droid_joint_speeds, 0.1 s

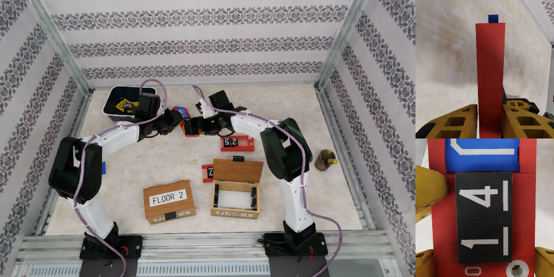R joints 29 120 86 -16 -37 21, 405 36 97, 16 77 -62, 44 -62 -65, 70. L joints -21 103 67 -6 20 -53, 437 86 125, 55 -55 -63, 17 -67 73, 16. Camera -167 -41 893, 56 2 -83, -1 -100 -3

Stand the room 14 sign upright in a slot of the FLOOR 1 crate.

[0.00, 0.00, 0.00, 0.00, 0.00, 0.00, 0.37, 0.00, -0.03, 0.01, 0.04, -0.02, 0.02, 0.94]
